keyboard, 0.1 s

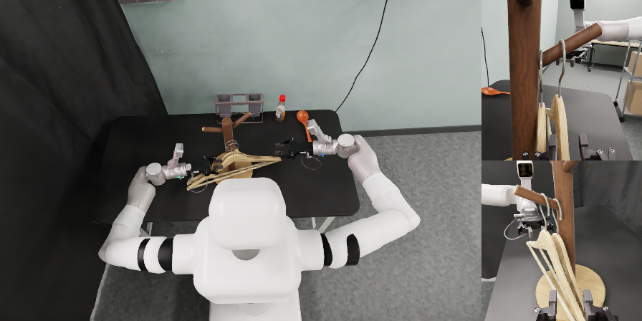R 132 987 623, -97 22 11, 12 6 99, 30. L -113 1028 580, 98 2 19, 19 -13 -97, 26. Camera 1216, -2 87 50, 100 2 0

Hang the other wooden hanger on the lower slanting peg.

L> a15 r9 s4 q1
